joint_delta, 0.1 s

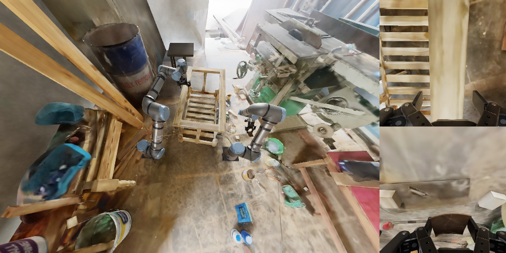R joints -109 -129 -108 -67 73 -23, 323 -798 88, -60 -9 -79, 15 -99 0, 66. L joints -109 -126 -41 -99 89 -193, 660 80 525, 6 -4 -100, 12 99 -3, 87. Camera -329 -19 1390, 49 2 -87, 3 -100 -1

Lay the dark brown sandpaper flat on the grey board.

R499487503505495497490 L500500500500500500499
